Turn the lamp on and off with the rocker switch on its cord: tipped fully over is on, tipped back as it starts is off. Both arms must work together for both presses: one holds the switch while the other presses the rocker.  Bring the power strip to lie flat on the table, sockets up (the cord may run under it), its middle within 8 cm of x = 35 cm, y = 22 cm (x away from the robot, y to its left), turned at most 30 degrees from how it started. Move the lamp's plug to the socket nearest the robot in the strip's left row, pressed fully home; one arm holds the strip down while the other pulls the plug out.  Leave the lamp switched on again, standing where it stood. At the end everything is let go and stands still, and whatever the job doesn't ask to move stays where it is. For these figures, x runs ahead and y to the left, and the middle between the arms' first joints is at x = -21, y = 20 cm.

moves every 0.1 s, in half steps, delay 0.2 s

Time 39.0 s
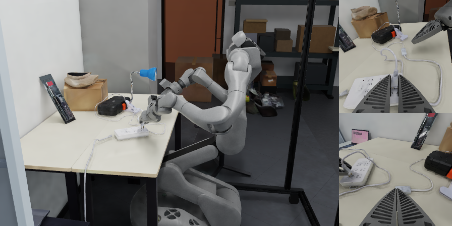C520 R467687762423557472466500594000e601670759 L462687714463556574593517533019e550627588

R503504508
R503504508
R503504508
R503504508
R501502508
R501502506
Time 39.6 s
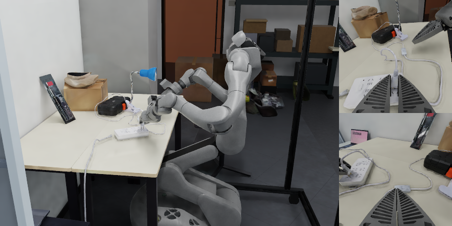C520 R468688763423557473467500594000e602670758 L462687714463556574593517533019e550627588

hold
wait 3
L498500500500498500490
L496500503500496500490
L498502502
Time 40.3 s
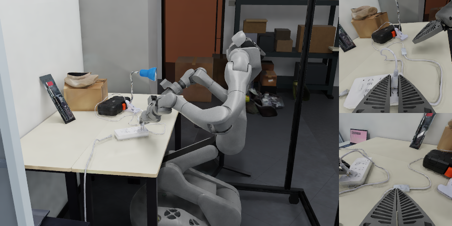C520 R468688763423557473467500594000e602670758 L462687714463556574593517533019e550627588

hold
L502506502
L502510500
L500506500
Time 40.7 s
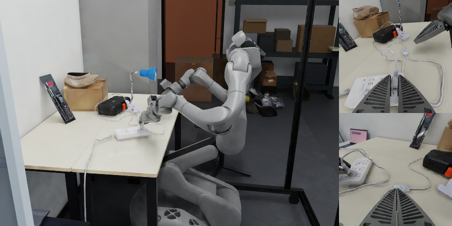C520 R468688763423557473467500594000e602670758 L462687714462556573592517535019e550628589

L498506500
L498508500
L500508500
L500506500
